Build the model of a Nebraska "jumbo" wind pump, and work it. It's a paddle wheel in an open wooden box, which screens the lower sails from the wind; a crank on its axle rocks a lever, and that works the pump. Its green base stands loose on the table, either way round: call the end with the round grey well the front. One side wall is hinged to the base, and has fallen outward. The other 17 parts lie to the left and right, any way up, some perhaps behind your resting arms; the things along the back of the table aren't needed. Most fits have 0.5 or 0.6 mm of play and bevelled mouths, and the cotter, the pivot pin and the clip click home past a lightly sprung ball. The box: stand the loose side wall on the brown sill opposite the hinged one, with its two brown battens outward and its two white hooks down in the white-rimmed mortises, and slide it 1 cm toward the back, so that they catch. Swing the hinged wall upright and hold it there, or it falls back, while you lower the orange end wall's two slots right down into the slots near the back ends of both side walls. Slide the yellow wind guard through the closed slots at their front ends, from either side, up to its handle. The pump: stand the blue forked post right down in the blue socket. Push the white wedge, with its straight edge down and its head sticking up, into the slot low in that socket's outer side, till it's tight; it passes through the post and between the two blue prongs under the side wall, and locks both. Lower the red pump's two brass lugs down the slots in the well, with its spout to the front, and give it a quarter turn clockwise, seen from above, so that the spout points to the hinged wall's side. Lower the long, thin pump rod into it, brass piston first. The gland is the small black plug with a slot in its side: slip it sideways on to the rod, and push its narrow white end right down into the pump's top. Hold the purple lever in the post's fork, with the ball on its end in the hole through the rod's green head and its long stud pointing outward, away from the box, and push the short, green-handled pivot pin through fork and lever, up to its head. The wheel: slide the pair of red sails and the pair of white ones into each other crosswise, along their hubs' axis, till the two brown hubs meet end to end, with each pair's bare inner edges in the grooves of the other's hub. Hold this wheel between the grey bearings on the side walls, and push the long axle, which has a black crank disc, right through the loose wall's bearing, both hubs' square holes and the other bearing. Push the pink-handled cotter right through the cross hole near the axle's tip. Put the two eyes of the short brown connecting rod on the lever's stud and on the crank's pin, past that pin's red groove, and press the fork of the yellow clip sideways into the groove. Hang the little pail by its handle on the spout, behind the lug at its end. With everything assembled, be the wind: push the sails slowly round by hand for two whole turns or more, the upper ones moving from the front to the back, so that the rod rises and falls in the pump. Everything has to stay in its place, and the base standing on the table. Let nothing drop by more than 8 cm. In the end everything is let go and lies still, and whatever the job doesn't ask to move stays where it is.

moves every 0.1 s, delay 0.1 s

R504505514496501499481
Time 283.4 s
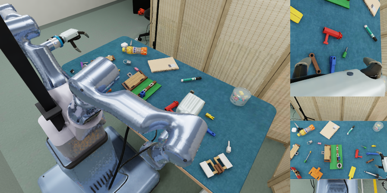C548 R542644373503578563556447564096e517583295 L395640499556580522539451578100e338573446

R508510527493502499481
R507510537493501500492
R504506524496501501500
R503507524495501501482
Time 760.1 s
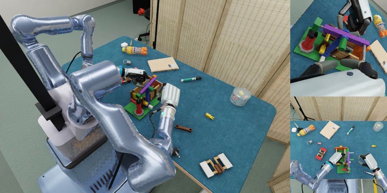C548 R513648395452561563539450578004e497604285 L494654413547550427584500555005e425582447

L491490517
L494494511
L498498505
hold
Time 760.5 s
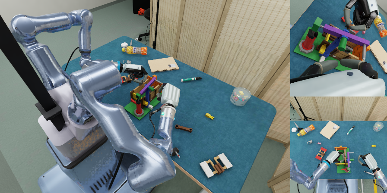C548 R513648395452561563539450578004e497604285 L491652417547550428584500555005e422579450

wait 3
R511501494498502497500 L492504513501500500509
R523503487496505495500 L486507526503500500509
R528505484494506495500 L483509535505500500500
R528505484494506495500 L484508534505501500511
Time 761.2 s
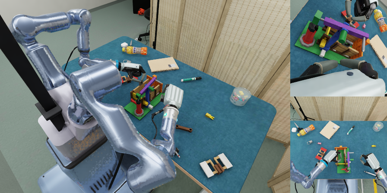C548 R521649391459567562540452578004e497601283 L486654426547553429584498554008e418579453

R529504485494506494500 L483509534505500500511
R529504485494506495500 L483509533505500500507e479501512
R528505484494506495500 L483510533505501501511e479501511
R529505484494506494500 L483510534506501501511
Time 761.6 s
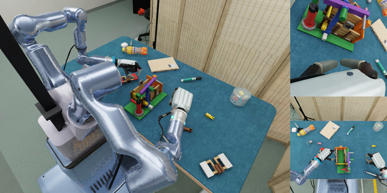C548 R532650385470574560543454578004e496598281 L480658439546557432585495553019e412579457

R529506483494507495500 L484510534507501501507
R529505483494507495500 L484511532506502502512
R529505483494506495500 L483512532507502503512
R529505484494506495500 L483512532507502503508
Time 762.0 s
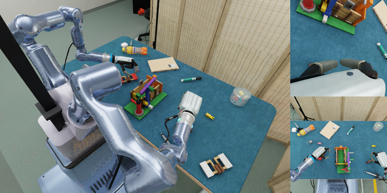C548 R543652379480581556546457578004e496597279 L473662451542564436586493550030e407580459

R518504490496504497500 L484513531507503503509
R506502496 L484515532509504504509
R501502499 L485515530508503504506
R501502499 L491509517505502503500e491503503
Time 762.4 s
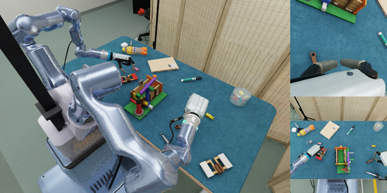C548 R546652377483582555547458578004e496596279 L467667463536572441589492546036e404581460

L493510513505503504500e494501502
L494510515506504505500
L493511517507503505500
L495509512505503504500
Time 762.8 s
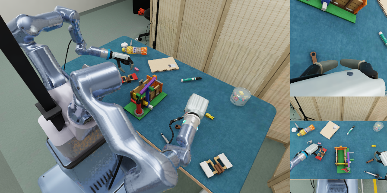C548 R546652377483582554547458578004e496596279 L465671468529579446591495541036e403582460

L497507508504502503500
L498507506504502503500
L499507504504502504500
L501506503504503504500
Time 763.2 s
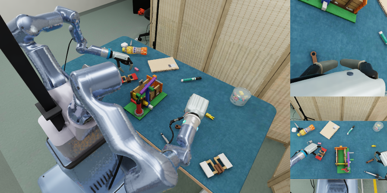C548 R546652377483582554547458578004e496596279 L464674471525582449592497539036e403582460

L501505503504503504500
L501506504504503504500
L501506504504503504500
L501503502503502502500
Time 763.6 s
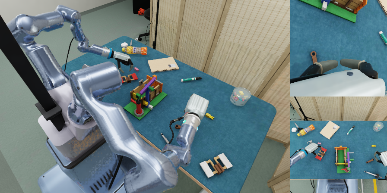C548 R546652377483582554547458578004e496596279 L464676473518586452593500536036e405581460

hold
hold
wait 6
L501510498
L501518497
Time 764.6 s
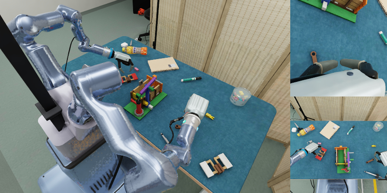C548 R546652377483582554547458578004e496596279 L464678472517587454594500534036e405583459

L500521496
L500515498
L500511498499499500500
L500510498
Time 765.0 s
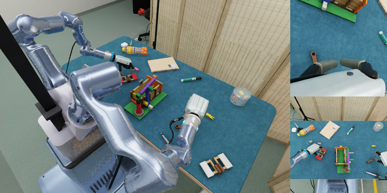C548 R546652377483582554547458578004e496596279 L465684471517587453594500534036e405588458

L500510498
L500508498
L500508498
L500508498
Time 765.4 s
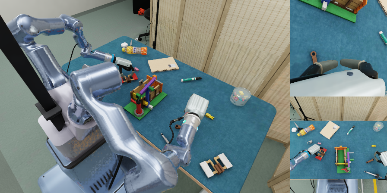C548 R546652377483582554547458578004e496596279 L465687470517587453594500535036e405591457

L500507499
L499504500
L499502501
hold
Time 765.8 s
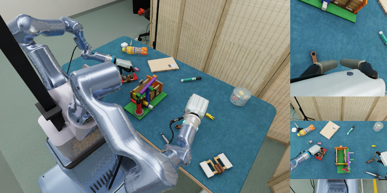C548 R546652377483582554547458578004e496596279 L465688470517587453594500535036e405593456

hold
hold
hold
L500500500500499500462
L500500500500499500462
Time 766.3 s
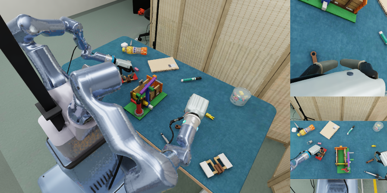C548 R546652377483582554547458578004e496596279 L465689470518587453593500535025e405593456

L500500500500500501481
L500500501500500501481
L500500500500500500480
L500485500
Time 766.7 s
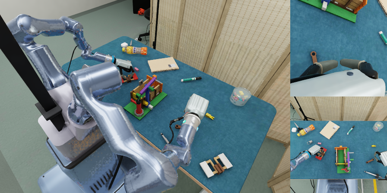C548 R546652377483582554547458578004e496596279 L465689470517586453593501536025e405591457

L500470500
L503474503
L504488503
hold
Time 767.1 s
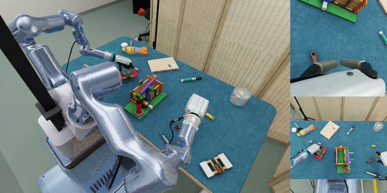C548 R546652377483582554547458578004e496596279 L465681470517586453593501536025e406585458

hold
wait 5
L500492498507504500490
L499484496513508500490
L501485496514510499490
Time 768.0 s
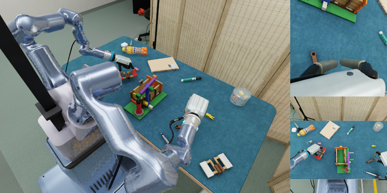C548 R546652377483582554547458578004e496596279 L465679469514591461595498530025e407582459

L500493497515510499490
L500499496515510499490
L501499495515509498490
L501500496515509498490
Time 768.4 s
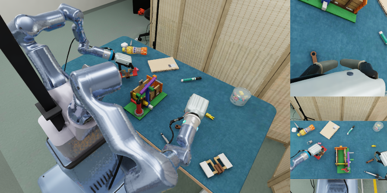C548 R546652377483582554547458578004e496596279 L465677468512598485599490512025e409579458

L501502495514509499490
L502502496515509498490
L502502496516509498490
L502502496516508498490
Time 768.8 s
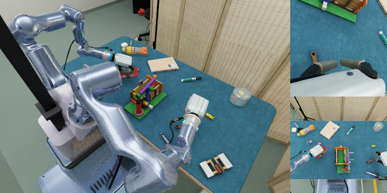C548 R546652377483582554547458578004e496596279 L466677468513599507599487496025e411581457

L503502496515508498490
L503501496515507498490
L503501497516507498490
L504501497516507498490
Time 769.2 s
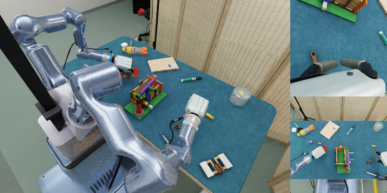C548 R546652377483582554547458578004e496596279 L467678468518594530598487482025e412584456

L504501497516507497490e498510498
L504501496516507497490e497511498
L503501497516506497490
L504501496516506497490
